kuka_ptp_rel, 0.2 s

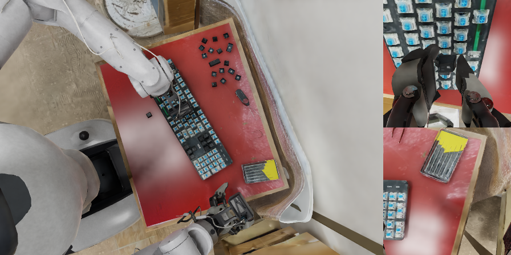R joints -89 -78 92 -126 -77 -3 64, 453 -243 177, 79 12 -60, 16 -99 2, 121. L joints 17 -49 1 -99 32 -20 -72, 377 170 66, 6 1 -100, -99 -14 -7, 15. Camera 383 -48 1068, 3 7 -100, 92 -40 0

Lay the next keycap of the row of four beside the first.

L: PTP_REL {A1 1.85, A2 2.18, A3 1.09, A4 -7.21, A5 0.34, A6 4.44, A7 -1.34}
L: GRIP(0.0)
